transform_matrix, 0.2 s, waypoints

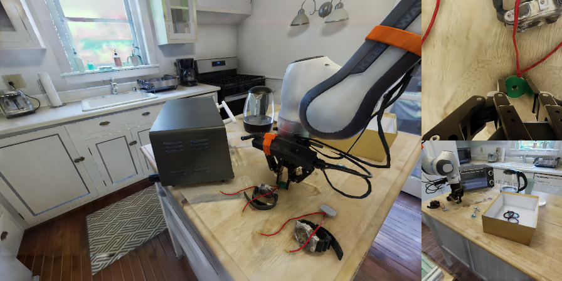R 484 57 13, 0 0 -100, 100 5 0, 27. Camera 302 467 382, 71 -53 -47, -63 -78 -6
matrix: -0.047 0.999 -0.001 0.484 0.999 0.047 0.001 0.057 0.001 -0.001 -1.000 0.013; gripper: 0.027

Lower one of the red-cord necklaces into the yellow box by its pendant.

matrix: -0.048 0.992 0.116 0.482 0.999 0.047 0.008 0.056 0.002 0.117 -0.993 0.060; gripper: 0.000
